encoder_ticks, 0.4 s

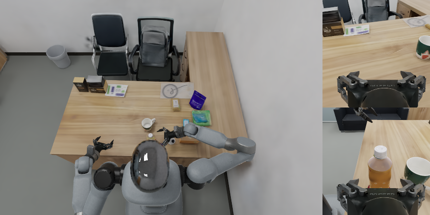R joints 0 29 -71 114 46 -9 -30, 317 -14 132, 0 81 -59, 100 0 -1, 101. L joints 128 -71 -75 -135 -28 32 30, 304 357 160, 78 -19 -59, -24 -97 -2, 102. Camera -115 -27 1405, 48 -1 -88, 1 -100 2
2045,2375,1245,3349,2568,1946,1703,101,3505,1243,1197,512,1730,2407,2390,102

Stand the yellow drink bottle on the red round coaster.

2055,2304,1302,3383,2577,1927,1638,102,3505,1243,1197,512,1730,2407,2390,102
